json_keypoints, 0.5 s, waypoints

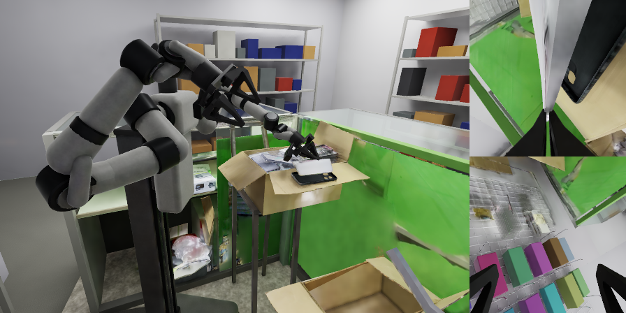R 325 -248 400, 79 3 -62, 28 88 40, 89. L 557 206 136, 76 -30 -57, -32 60 -73, 2. Base. Camera 391 -791 492, -16 92 -34, 98 17 0
{"right": {"points": [230.5, -251.3, 473.4, 309.9, -295.5, 378.0, 340.2, -200.2, 421.2]}, "left": {"points": [465.1, 242.0, 205.4, 553.0, 213.1, 128.2, 560.1, 199.6, 144.6]}, "base": [0.0, 0.0, 0.000]}

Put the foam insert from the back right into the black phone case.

{"left": {"points": [463.0, 241.7, 200.8, 551.3, 212.0, 124.5, 557.6, 199.9, 139.1]}, "base": [-0.1, -0.1, 0.000]}
